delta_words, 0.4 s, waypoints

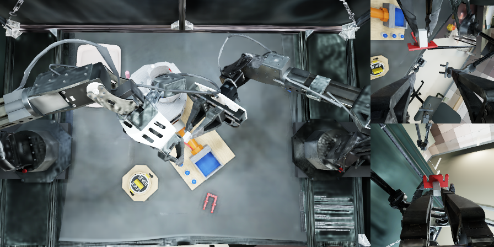R 23 549 36, -64 -8 -77, 70 -47 -54, 11. L -23 517 -12, 48 73 -49, 62 -68 -39, 57. Camera 846, 2 99 10, 100 -2 0

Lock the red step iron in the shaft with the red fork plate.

R right 32 down 14 away 122 tipaway 18 cw 3 tipleft 16 close 11 L right 0 open 1
